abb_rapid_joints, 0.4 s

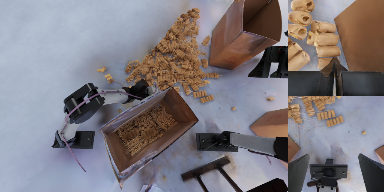R joints -11 86 111 -88 -6 -9, 274 -457 416, 46 2 -89, 0 -100 -2, 87. L joints -53 135 76 8 27 4, 241 -30 37, -2 -72 -70, -92 -26 30, 0. Camera 53 6 830, 28 1 -96, 2 -100 -1
T_ROB_R: MoveAbsJ [-11.1,86.3,111.1,-88.2,-6.0,-9.4], vmax, fine, tool0;
T_ROB_R: g_MoveTo 87.0;
T_ROB_L: MoveAbsJ [-53.0,135.3,76.3,7.9,26.7,4.1], vmax, fine, tool0;
T_ROB_L: g_MoveTo 0.0;

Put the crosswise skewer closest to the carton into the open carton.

T_ROB_L: MoveAbsJ [-51.8,128.5,68.5,6.8,27.1,5.4], vmax, fine, tool0;
